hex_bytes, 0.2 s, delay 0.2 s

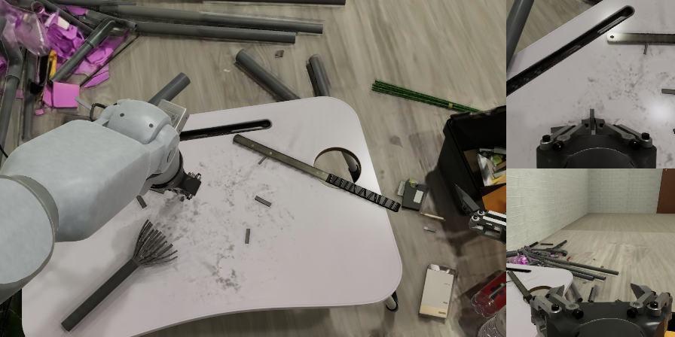R 345 852 463, -38 26 88, 92 -1 40, 97. L -115 972 494, 10 97 24, 91 1 -41, 5. Camera 981, 0 87 49, 100 0 0

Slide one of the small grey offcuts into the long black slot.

80080080080080080000088269582483187EB0AFFF
